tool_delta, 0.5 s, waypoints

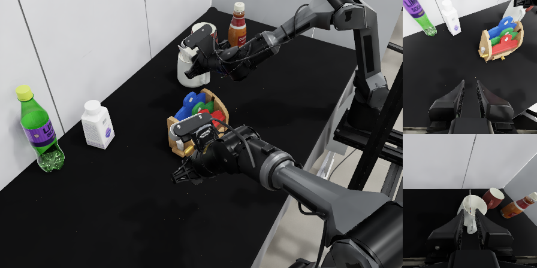R -13 656 934, -44 45 78, 74 -30 60, 21. L -13 644 527, -32 81 49, 84 1 54, 24. Camera 787, 0 72 70, 100 0 0

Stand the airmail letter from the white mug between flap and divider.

R497499502499500498499 L500501500500500500504
